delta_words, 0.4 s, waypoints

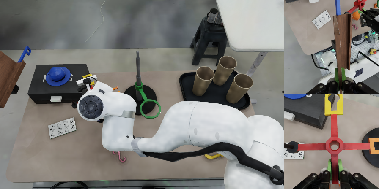R -205 810 458, -17 85 49, 93 -3 37, 15. L -516 511 428, 40 87 -30, 90 -44 -8, 6. Camera 982, -1 84 54, 100 1 0

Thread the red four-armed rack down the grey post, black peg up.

R right 33 up 94 near 6 tipaway 1 ccw 9 tipright 1 close 15 L right 0 tipaway 0 close 6
